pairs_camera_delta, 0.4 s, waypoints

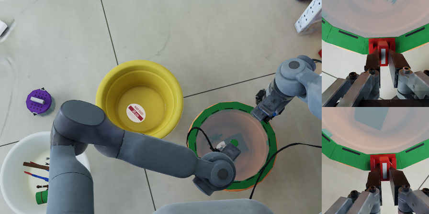R 327 18 1319, -7 32 95, -74 -65 16, 12. L 146 216 1274, 3 20 98, 74 65 -16, 12. Camera 1433, 0 -23 -97

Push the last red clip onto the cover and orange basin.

R: position x=+2 y=-1 z=+1 rotation rx=-0.3 ry=-0.5 rz=-0.4 grip=-12 | L: position x=+0 y=+0 z=+0 rotation rx=+0.1 ry=+0.0 rz=+0.0 grip=-12
